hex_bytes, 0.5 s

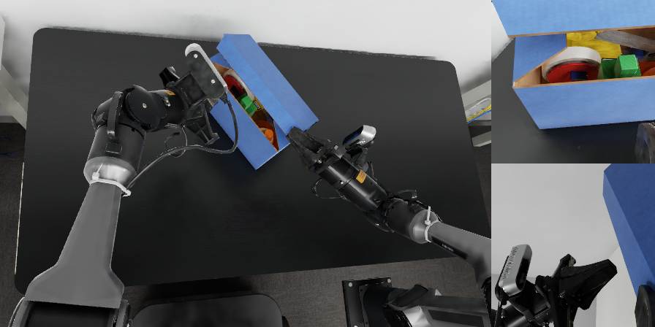R 252 609 223, -78 2 63, 7 100 5, 2. L 92 617 274, 60 67 43, 57 1 -82, 0. Camera 850, 24 94 25, 97 -25 0

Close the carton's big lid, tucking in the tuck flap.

77796B81F6BA82819DFFF800800800800800800FFD
